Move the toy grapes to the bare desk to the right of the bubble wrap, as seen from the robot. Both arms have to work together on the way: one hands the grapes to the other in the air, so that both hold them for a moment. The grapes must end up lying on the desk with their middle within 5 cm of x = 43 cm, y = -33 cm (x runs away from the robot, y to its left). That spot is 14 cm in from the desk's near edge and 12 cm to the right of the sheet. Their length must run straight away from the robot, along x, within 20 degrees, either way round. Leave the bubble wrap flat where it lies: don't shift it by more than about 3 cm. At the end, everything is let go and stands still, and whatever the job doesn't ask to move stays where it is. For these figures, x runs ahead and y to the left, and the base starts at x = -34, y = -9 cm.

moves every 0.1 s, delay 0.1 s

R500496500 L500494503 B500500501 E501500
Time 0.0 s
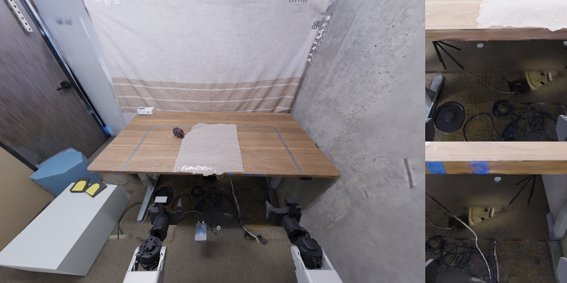C540 R574659328499537593600502500089e569648169 L450654328499534594600503500089e457648169 E500540

R501491501 L500485506
R501480502 L502473516500497500500
R501469503 L503460527500496499500
R501460505 L505453544501492499500
R501456507503500500500e509506514 L506454555501488499500
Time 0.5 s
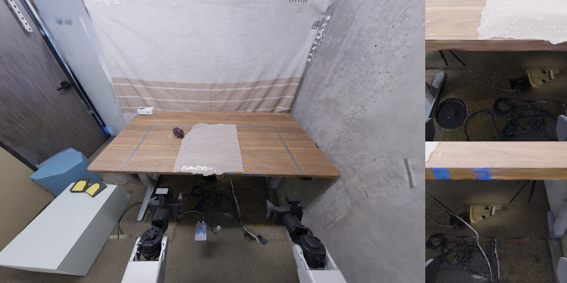C540 R574653327498539592600502501089e570648170 L451647334496537593600503503089e459651178 E500540

R502454510504501500500e510507518 L509463564499484498500e536516587
R502455512505500499500 L510470572498481497500e541510596
R501456517506500499500 L510475580497479497500e548502604
R501472513504500500500e502507519 L510478564498484497500e533500583
R501472515505500500500 L512480571497482497500e540493590
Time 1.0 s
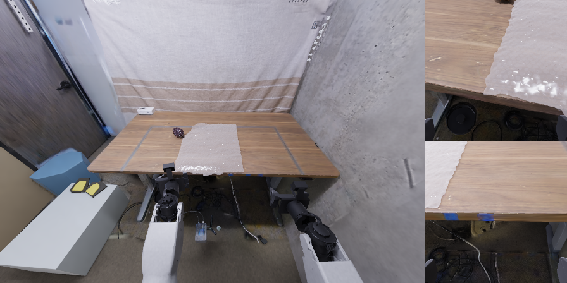C540 R573634332498534594600502501089e572651178 L452638354479539590597502523089e470656204 E500540

R502482509503501500500e502504514 L511482554498487498500e524494568
R502481516505501499500 L511487556498485498500e527489570
R501487513504500499500e503504515 L509489539499490498500e513492548
R502484518505500499500 L509491541499489498500e516488550
R502488513504500500500e502503514 L505493527500493499500e505492533
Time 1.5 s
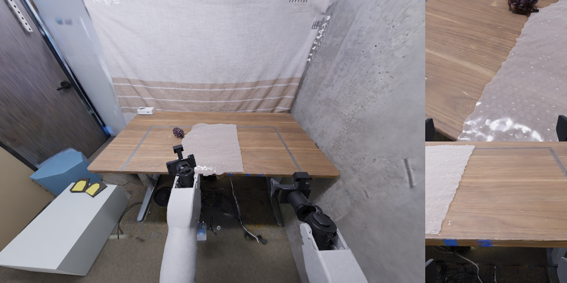C540 R574626338499529596600502501089e573654186 L455636375463544582591500541089e479653230 E500540

R501492515504500500500 L504494525499494499500
R501492518506500499500 L503495527499492499500
R501495516505500499500 L504497522499493499500
R500496511503500500500 L509493518500496498500e504493521
R500497505 L504492507e496498510
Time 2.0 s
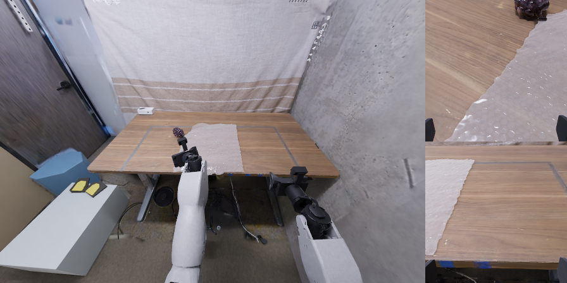C540 R575624344499523597600501501089e574655192 L457637387454547576585500552089e484649244 E500540

R500496503 L499494503
R500496502 L494496500
R500497502 L497496500
R500497501 L499497500
R500498501 L499497500
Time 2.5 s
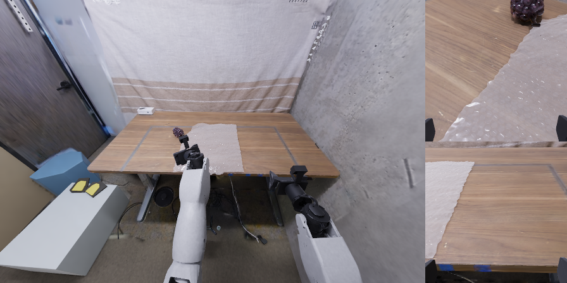C540 R575624345499522597600501501089e574655193 L458635388454546576585499552089e483649246 E500540

R500498501 L499497499
L500498499
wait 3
B505501500
B510502500
B514502501
B518503500
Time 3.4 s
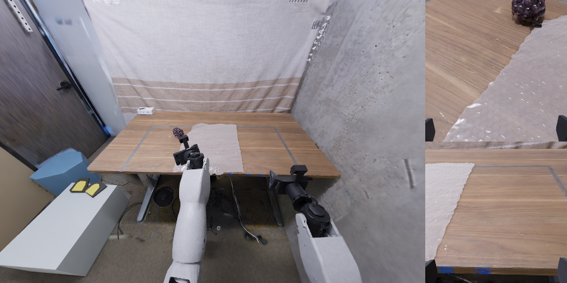C540 R578624345499522598600501501089e577656193 L461635387453546575585499553089e487649245 E500540

B519503500
B519504500
B519504500
B519504500
B519504500
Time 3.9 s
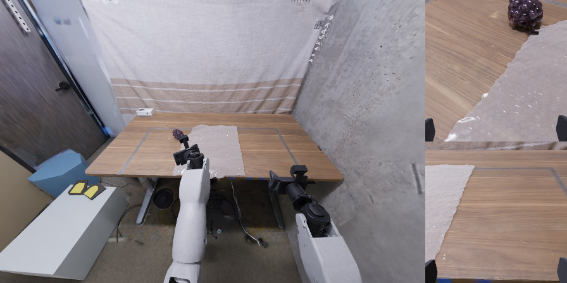C540 R575621344500522598600501499089e572653192 L459633388454546576585499552089e483647246 E500540

B520504500
B520504500
B520504500
B519504500
B519504500
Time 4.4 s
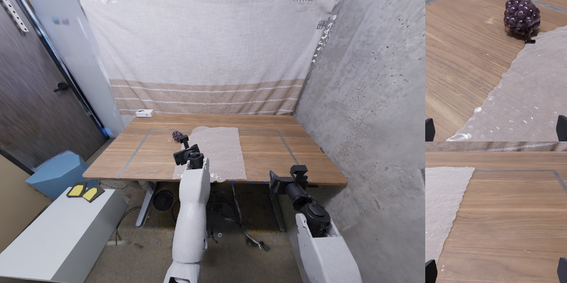C540 R575622347499522598600501501089e574654194 L458634389453546575585499553089e484647247 E500540

B519504500
B519504500
B519504500
B519504500
B519504500
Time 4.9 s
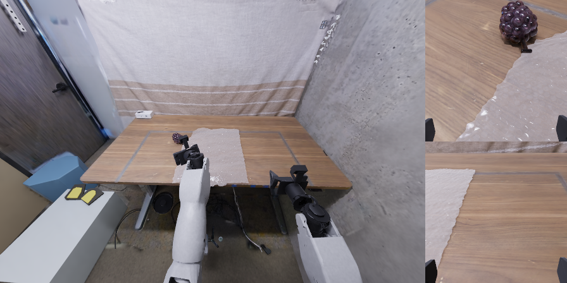C539 R574621348499522598600501501089e573653195 L457633390453546575585499553089e483647248 E500540

B520504500
B520503500
B520503500
B520504500
B519504500
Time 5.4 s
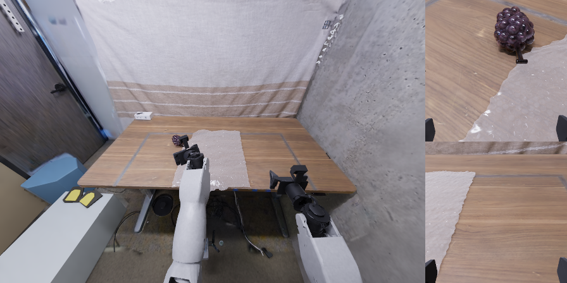C540 R576624346499522598600501501089e576656193 L459636388453546575585499553089e485650246 E500540

B519504500
B519504500
B519504500
B519504500
B519504500
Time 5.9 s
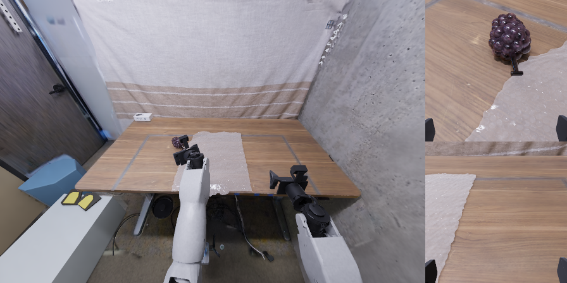C539 R576621345499522598600501501089e576653193 L459633388453546575585499553089e485647245 E500540

B519504500
B519504500
B520504500
B520504500
B520503500
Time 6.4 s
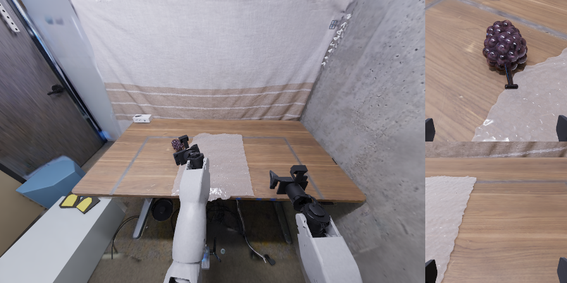C540 R575622344499522598600501500089e574654192 L458634387453546575585499553089e483647245 E500540

B519503500
B519503500
B514503500
B509502500
B505502500
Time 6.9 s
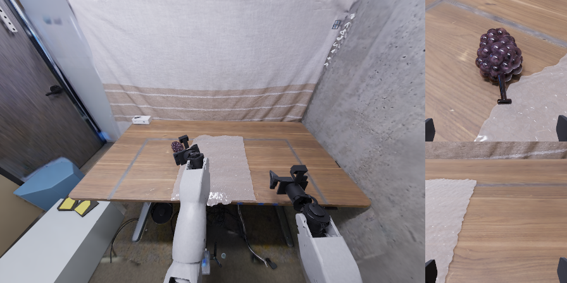C540 R572625346500522598600501500089e571658194 L456637389454546576585499552089e480651247 E500540

hold
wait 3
L498500505
L496500509498499499500
L489499520496498497500
L485498529494497495500
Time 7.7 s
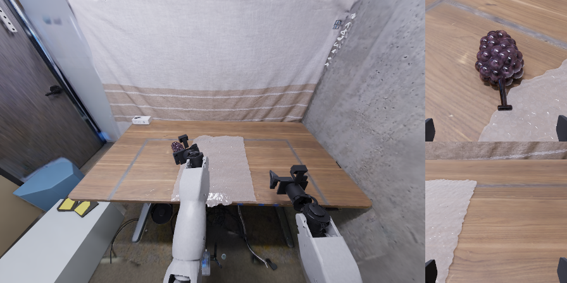C540 R574619346499522598600501501089e573652193 L455632390453548574584500554089e482644249 E500540

L484502538493497494500
L485506542493497494500
L485516539495498495500e486482539
L484523535497499497500e480486530
L482524528
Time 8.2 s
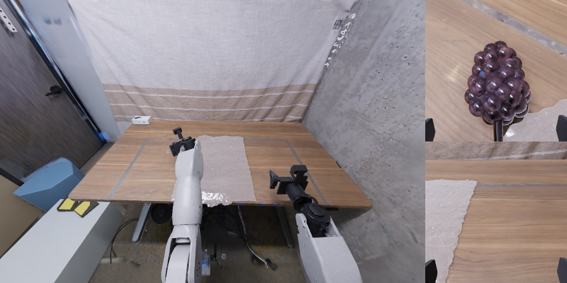C540 R574619346499522598600501501089e573652193 L447637408455560566582498558089e481635268 E500540

L478528521
L483521517
L488517515
L493506512
L494501508
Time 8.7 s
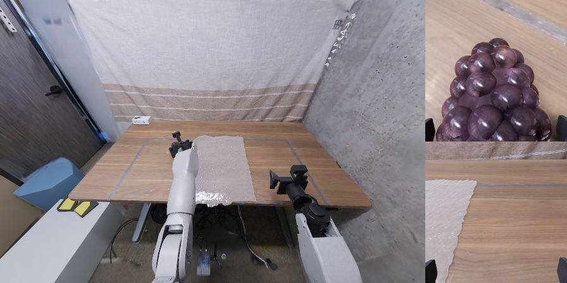C540 R574619346499522598600501501089e573652193 L441651416454562564581500558089e474632274 E500540

L497498504500500500460
L498498502500500500460
L499498502500500500460e495500501
L499500501500500500460
L497499501501499500460
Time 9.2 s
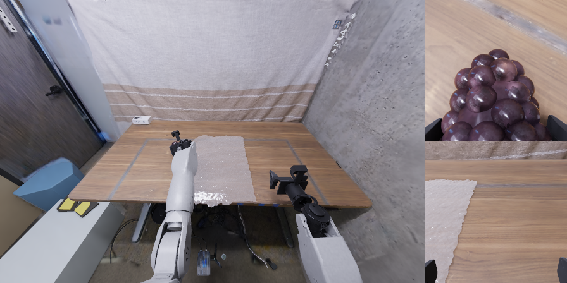C540 R574619346499522598600501501089e573652193 L440650417454561564581500558074e473632275 E500540

L498499501501500500460
hold
hold
hold
hold
hold
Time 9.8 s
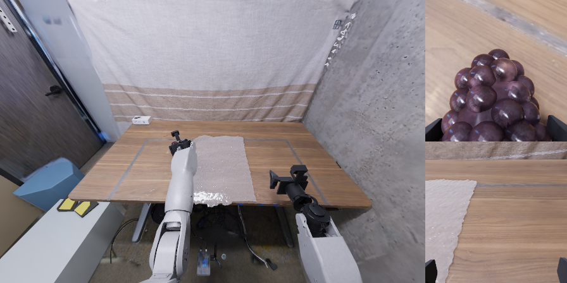C540 R574619346499522598600501501089e573652193 L439650418454561564581500558074e472632275 E500540

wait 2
R498500501500498499500 L501494499
R496499503500496499500 L501487499
R491498507499491499500 L507476496499508500490
R489497510499488498500 L512463494500515500490
R487496513498484498500 L515462490501522500490
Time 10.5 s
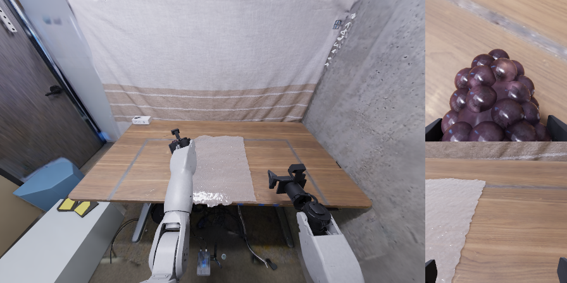C540 R571619347491522597600500509089e577651196 L442644417460562567586500552074e470632275 E500540

R486495514498482497500 L513469486500525501490
R485495516498481497500 L510482482499526502490e405507483
R486494516499481496500 L512484482499529502490e382494486
R486495516499481496500e549488533 L520481479499536502490e367480488
R485494515498482497500 L526479474499542502490e359468489
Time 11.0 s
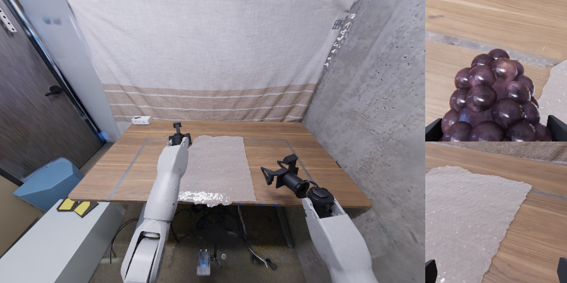C540 R562617354461526588591498541089e596649208 L449631414484561578597498522074e450635271 E500540

R486494516498482497500 L532479469499549502490e353454490
R487492517499482497500 L536481464498554503490e350439492
R486494516499481497500e538479540 L540481460498558503490e351425495
R488494516499482496500e536476541 L543482455497563503490e355413498
R490493517499482496500 L545486449496566503490e363405501
